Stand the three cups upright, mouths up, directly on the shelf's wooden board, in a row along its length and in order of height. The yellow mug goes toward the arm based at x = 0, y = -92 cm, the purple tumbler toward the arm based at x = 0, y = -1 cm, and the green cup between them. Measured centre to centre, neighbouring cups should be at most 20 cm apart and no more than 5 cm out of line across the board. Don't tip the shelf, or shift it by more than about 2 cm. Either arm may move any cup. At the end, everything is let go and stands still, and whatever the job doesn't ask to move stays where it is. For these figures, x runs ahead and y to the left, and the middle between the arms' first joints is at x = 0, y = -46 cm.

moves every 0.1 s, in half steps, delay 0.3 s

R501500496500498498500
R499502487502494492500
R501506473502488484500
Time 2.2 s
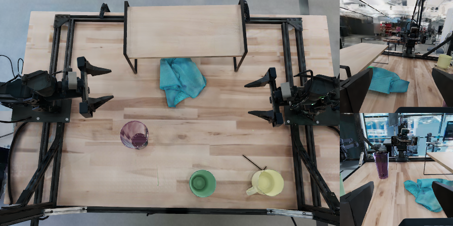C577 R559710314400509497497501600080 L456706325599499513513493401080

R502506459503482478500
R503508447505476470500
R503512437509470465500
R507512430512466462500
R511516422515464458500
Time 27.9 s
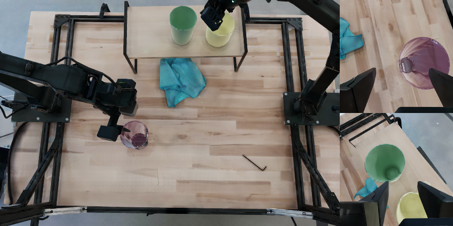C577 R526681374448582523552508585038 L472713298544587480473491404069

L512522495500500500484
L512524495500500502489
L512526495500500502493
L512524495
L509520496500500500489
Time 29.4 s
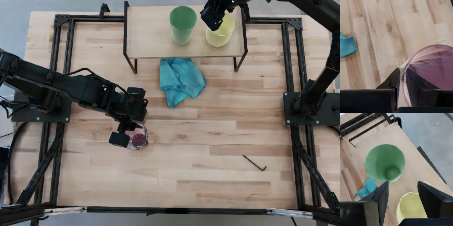C577 R526681374448582523552508585038 L477724295544587479472491404006

L523422549500482500495
L529422567500478500495
L527430573500476500495
L524434576500476500495
L521432580500476500495
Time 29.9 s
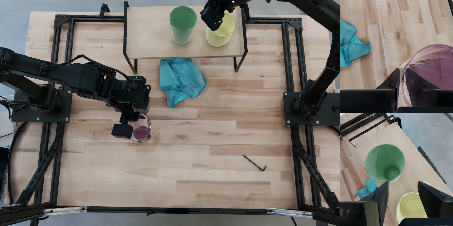C577 R526681374448582523552508585038 L481711303545588484481491402006

L517434581500476500495
L514432582499474498495
L511434581499474498495
L508434582500476500495
L504436583500476500495
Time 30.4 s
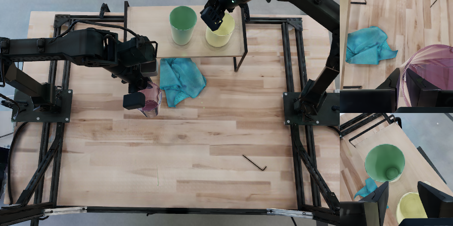C577 R526681374448582523552508585038 L487694322547588494503492400006

L500436582500476500495
L500462549500486500495
L498486516
hold
hold
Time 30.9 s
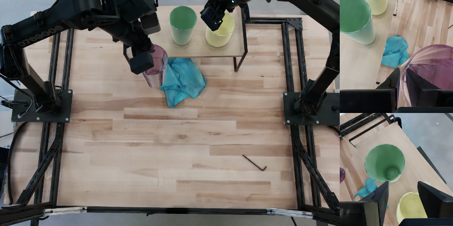C577 R526681374448582523552508585038 L489679342548588504523491403006

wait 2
L499500522500494500495
L493506579500476500495
L477512643500458500495
L458516675500448500495
L444516663500452500495
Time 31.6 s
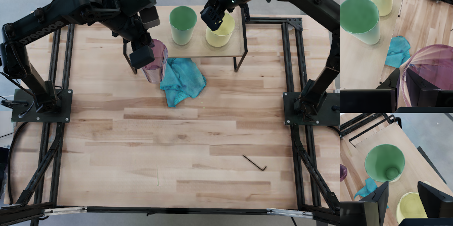C577 R526681374448582523552508585038 L488678347548588505527491404006

L456510611500468500495
L480504547500486500495
L496500507
hold
hold
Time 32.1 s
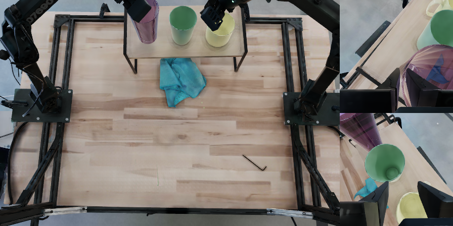C577 R526681374448582523552508585038 L479682381542588521558491419006

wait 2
L500504500
L500508500
L500510500500500498495
L500508500
L501508502
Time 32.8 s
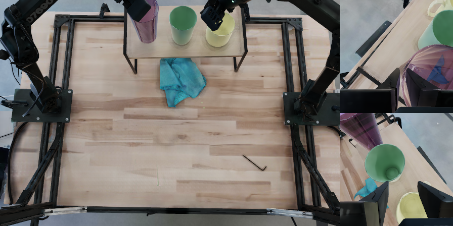C577 R526681374448582523552508585038 L478682381542588521558491419006

L500510502
L500510500
L500508500
L500506500
L498508500
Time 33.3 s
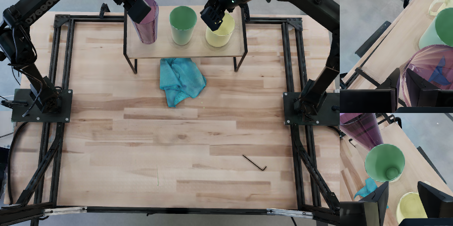C577 R526681374448582523552508585038 L478685381543588522558491419006

L500508500
L500510500
L500508500
L500508500
L500508500
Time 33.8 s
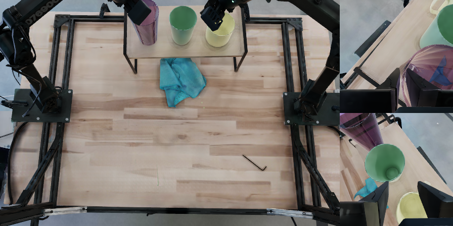C577 R526681374448582523552508585038 L478687381543588522558491419006

L500512500
L500500500
L500500500
L500502500
hold
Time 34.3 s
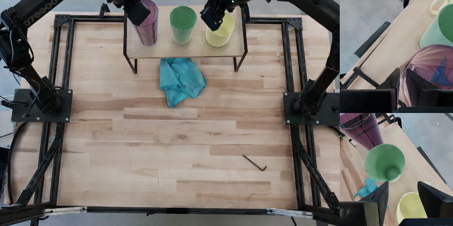C577 R526681374448582523552508585038 L478687381544587522558491419006

L500502500500500500535
L500502500500500500535
L498500500500500500527
L496496499500500500507
L491480494
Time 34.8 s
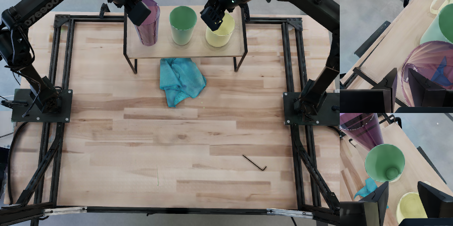C577 R526681374448582523552508585038 L478687381544587522558491419022

L484466488
L467444475503500497500
L451430467503500495500
L440426458506500491500
L437428455507500489500
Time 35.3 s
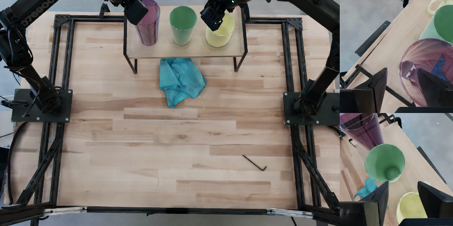C577 R526681374448582523552508585038 L476683379544587522558491419039

L462460472504500493500
L487486493
L502500500
hold
hold
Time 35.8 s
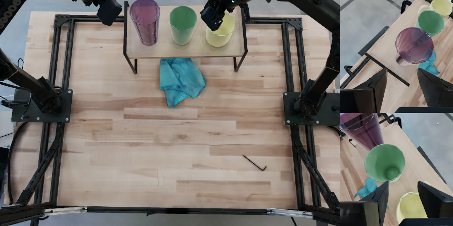C577 R526681374448582523552508585038 L464668371549583525558490419039

hold
hold
hold
hold
hold
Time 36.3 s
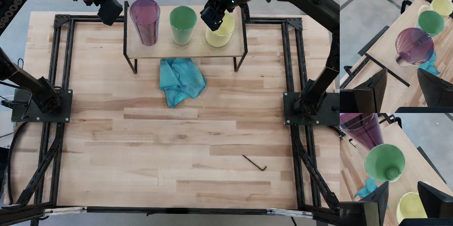C577 R526681374448582523552508585038 L464668371549583525558490419039

hold
hold
hold
hold
hold
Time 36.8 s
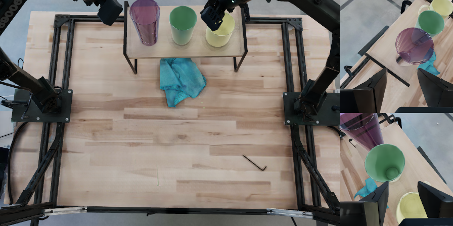C577 R526681374448582523552508585038 L464668371549583525558490419039

hold
hold
hold
hold
hold
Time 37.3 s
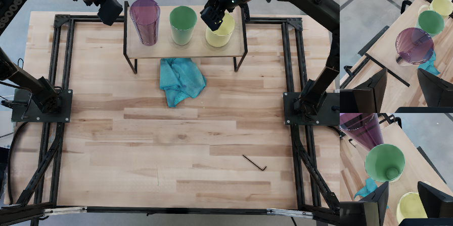C577 R526681374448582523552508585038 L464668371549583525558490419039

done
